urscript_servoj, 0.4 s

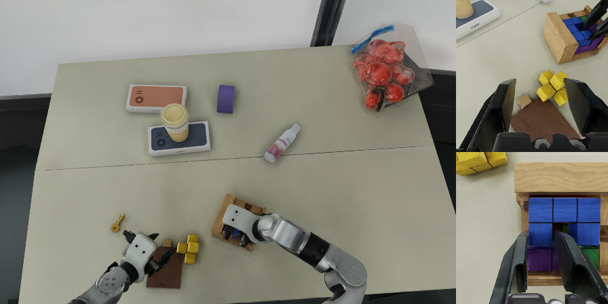R joints -71 -42 56 -4 59 68 17, 298 -13 62, 17 48 -86, 94 -35 -1, 23. L joints 10 122 -35 -36 -82 -31 -4, 251 165 122, 67 -52 -52, -61 -79 0, 48. Camera 48 -8 1058, 43 3 -90, 3 -100 -2
servoj([-1.2430, -0.7396, 0.9718, -0.0770, 1.0330, 1.1887, 0.3037]) # right
rq_move(182) # right
servoj([0.1724, 2.1313, -0.6121, -0.6257, -1.4381, -0.5450, -0.0721]) # left
rq_move(103) # left

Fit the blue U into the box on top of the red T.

servoj([-1.2362, -0.7388, 0.9754, -0.0770, 1.0245, 1.1840, 0.3046]) # right
rq_move(227) # right
rq_move(98) # left
